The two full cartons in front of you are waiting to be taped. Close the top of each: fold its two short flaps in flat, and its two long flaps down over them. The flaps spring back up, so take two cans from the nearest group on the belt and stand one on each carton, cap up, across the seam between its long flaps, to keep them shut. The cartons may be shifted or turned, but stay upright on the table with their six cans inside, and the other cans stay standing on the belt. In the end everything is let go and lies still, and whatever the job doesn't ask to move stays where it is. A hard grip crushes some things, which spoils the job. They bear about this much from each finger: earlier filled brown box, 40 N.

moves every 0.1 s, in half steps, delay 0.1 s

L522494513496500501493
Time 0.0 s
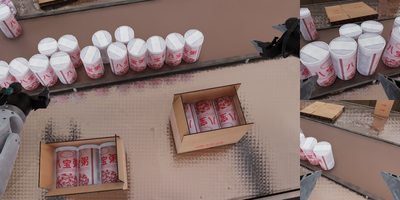C568 R581699382456559567583499556082e623663262 L408726354505557582600501493083e397683225

L546490524490498500493
L563480533490500498500
L564480535490500498500
L562482535490500498500
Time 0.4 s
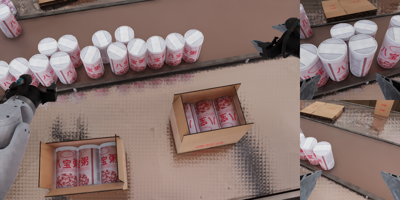C568 R581699382456559567583499556082e623663262 L417724359503564577600502495076e401687233

L564486535490500498500
L562492535490498500500e522500562
L565496534490500498500e522492562
L559500532490500500500
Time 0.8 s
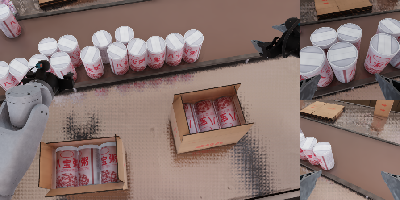C568 R581699382456559567583499556082e623663262 L430723365503570571600500496076e406689245

L558504534490498500500
L559508530490500500500e529490557
L550508524492500498500e517478546
L532504521494500501500
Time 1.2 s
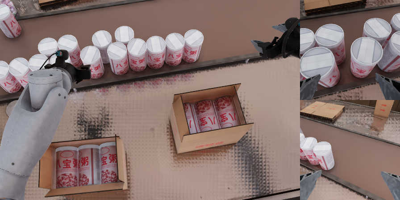C568 R581699382456559567583499556082e623663262 L440725371502575566600500497076e412689255

L520502512
L518504510498500502500
L518506510496500501500e500474520
L522506511e496466522
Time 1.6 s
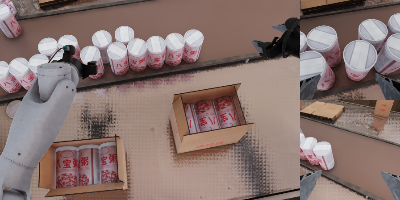C568 R581699382456559567583499556082e623663262 L446727373503577564600499497076e414686260

L506500509497500504500
L505502507
L513502507498498502500
L515504507496500499500e500472518
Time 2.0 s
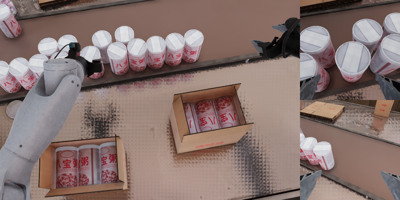C568 R581699382456559567583499556082e623663262 L447727374501578563600501498076e414682263

L513502507e495466515
L497498505
L496500501
hold
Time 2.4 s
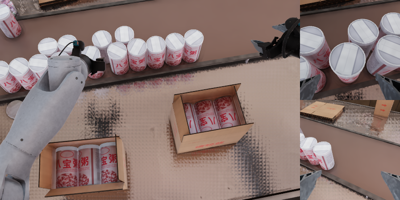C568 R581699382456559567583499556082e623663262 L449727375502579562600500497076e415679265

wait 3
L498522518
L498538532
L500542529
L503522517
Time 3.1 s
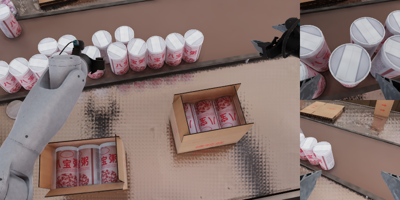C568 R581699382456559567583499556082e623663262 L448733380502579562600499497076e417679267

L503518515e509484516
L503520517e511482518
L499520516
L501516515
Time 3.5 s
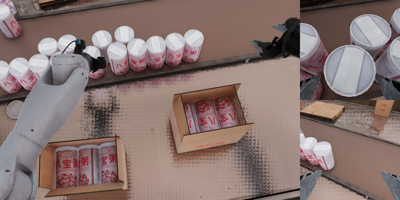C568 R581699382456559567583499556082e623663262 L448737383502579561600499497076e419678270

L504512511
L504512509
L504512509
L502512509
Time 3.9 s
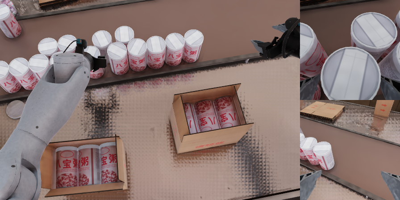C568 R581699382456559567583499556082e623663262 L448740385502579561600499497076e422678272

L502510509e510490512
L503504507e504488509
hold
hold
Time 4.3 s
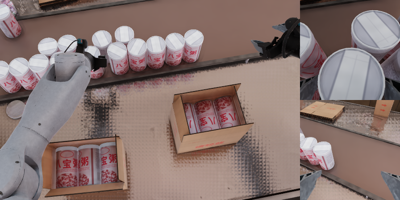C568 R581699382456559567583499556082e623663262 L447741386502579561600500498076e423677273

L504500499
L504500499
hold
hold
